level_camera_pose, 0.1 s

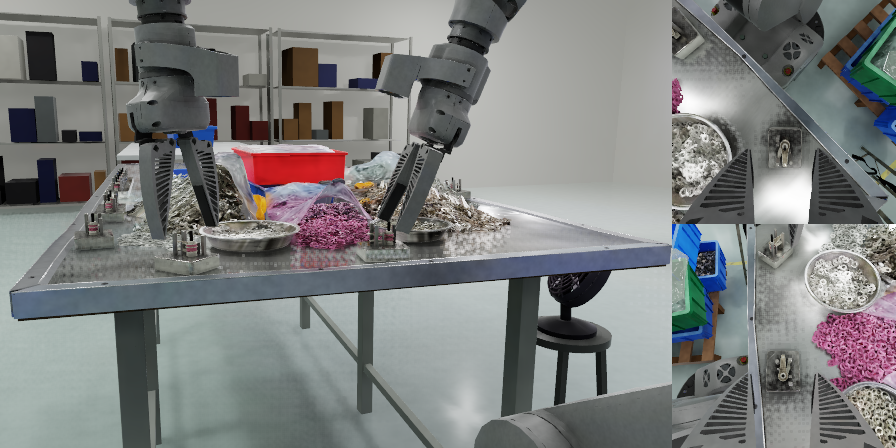R 83 129 792, -37 93 -7, -19 0 98, 80. L -189 127 723, 8 100 -3, -48 1 -88, 83. Camera 187, 0 17 98, 100 0 0
R521532448463593493481500598080 L453532431508600497452501412083

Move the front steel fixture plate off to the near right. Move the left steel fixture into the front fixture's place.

R520534448463593493481500598082 L452534431507600496452500412084
